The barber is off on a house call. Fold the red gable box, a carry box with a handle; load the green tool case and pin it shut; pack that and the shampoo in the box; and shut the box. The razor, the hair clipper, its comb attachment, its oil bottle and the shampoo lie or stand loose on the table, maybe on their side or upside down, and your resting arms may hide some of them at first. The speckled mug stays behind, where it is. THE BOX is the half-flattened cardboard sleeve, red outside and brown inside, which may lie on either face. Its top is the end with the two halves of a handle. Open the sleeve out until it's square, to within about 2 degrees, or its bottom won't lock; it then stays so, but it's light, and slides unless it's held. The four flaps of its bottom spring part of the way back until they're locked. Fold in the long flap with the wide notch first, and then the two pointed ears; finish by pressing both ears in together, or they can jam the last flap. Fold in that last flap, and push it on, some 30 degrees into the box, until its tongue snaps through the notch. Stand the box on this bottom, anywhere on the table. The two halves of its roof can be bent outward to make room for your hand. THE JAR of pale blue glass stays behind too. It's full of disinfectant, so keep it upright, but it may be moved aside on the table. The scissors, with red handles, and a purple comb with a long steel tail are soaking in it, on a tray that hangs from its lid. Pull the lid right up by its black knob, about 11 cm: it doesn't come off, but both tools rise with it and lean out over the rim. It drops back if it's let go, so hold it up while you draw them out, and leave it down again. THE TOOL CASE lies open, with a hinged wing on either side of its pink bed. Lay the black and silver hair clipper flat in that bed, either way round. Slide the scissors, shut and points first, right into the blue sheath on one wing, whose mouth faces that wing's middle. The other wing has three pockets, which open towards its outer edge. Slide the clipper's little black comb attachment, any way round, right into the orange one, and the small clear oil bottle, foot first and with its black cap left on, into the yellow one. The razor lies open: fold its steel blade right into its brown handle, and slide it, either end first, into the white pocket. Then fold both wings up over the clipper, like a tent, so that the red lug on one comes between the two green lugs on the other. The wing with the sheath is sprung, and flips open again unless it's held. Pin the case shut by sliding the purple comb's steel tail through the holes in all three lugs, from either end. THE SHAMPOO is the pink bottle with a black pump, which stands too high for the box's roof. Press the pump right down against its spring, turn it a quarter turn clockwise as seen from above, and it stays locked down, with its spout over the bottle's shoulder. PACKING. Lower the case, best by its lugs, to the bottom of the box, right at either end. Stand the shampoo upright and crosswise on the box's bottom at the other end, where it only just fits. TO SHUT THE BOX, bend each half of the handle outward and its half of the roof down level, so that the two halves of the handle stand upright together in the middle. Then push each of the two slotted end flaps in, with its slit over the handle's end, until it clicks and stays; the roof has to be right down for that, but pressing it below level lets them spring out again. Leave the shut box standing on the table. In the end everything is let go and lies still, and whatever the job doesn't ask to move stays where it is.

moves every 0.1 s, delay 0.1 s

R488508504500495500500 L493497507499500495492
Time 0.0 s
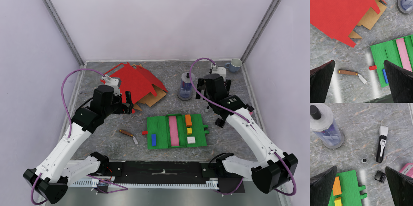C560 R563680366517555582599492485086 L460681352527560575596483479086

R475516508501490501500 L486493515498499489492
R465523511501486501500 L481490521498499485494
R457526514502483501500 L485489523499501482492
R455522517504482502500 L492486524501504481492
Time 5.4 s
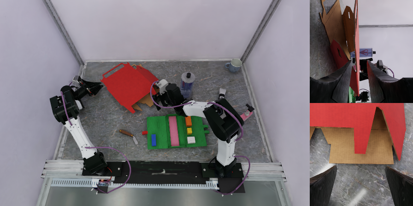C560 R500729384444552565575498566086 L415718411572500569502400498024

R489510512504501503500 L532510511494518498500
R490502513505501504500 L523508507493514497500
R492498512505501504500 L519507506493512497500
R493497512504502504500 L517507505494511498500
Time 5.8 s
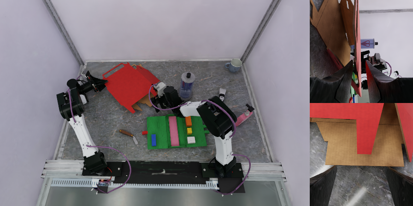C560 R499734385444552564574498567086 L422719415582500557502400497021

R494497510504502503500 L516507505493510497500
R494498510503501503500 L517507504493509497500
R495498508503501503500 L515506503493508497500
R495500509503501503500 L512506501493506497500
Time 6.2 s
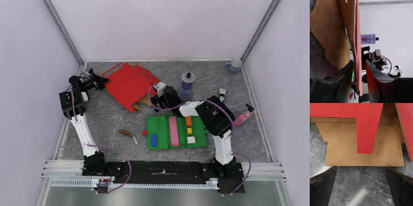C560 R498735386444551565575498567086 L425720417587501550502400497021

R495502509503501503500 L509506500493504497500
R494503509503501503500 L508506499493502497500
R495500509503501503500 L507506499493502497500
R495496509503501503500 L507506500493502497500
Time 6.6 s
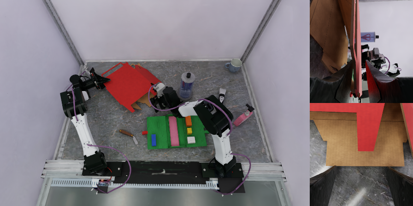C560 R497737387444551565575497567086 L425719417588501548502400497021

R496496507502501503500 L507506500493501497489
R497496507502501503500 L507505500494501498489
R497496506502501502500 L506504500496501498492
R497497506502501502500 L503502500
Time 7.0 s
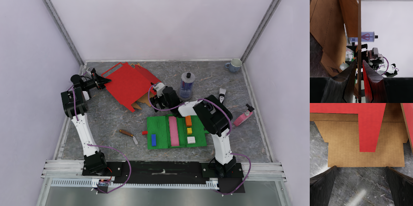C560 R497737387444551565575497567086 L427721417588501547500400502010

R497497505502501502500
R498497505502501502500
R499497503 L500499500502500501490
R500498502 L500499500502500501490
